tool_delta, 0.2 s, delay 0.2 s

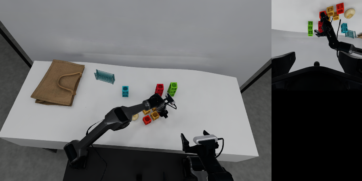R 281 758 207, -12 49 86, -99 -1 -14, 100. L 197 1052 450, 26 96 14, -47 0 88, 44. Camera 1101, 1 86 50, 100 -2 0

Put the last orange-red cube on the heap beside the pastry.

R500500500 L492498513500495500485
